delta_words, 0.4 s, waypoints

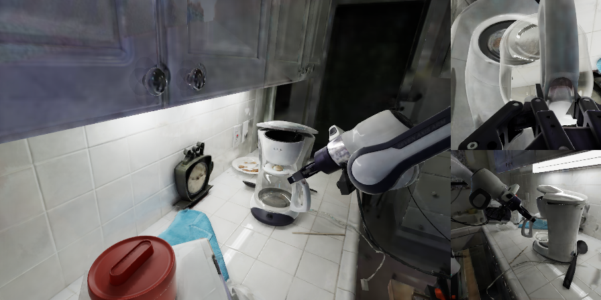R 240 362 702, -49 72 50, -73 -2 -69, 29. Camera 550, 1 36 93, 100 -4 0

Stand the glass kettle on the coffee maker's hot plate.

R right 10 down 3 away 36 ccw 2 tipright 1 close 29
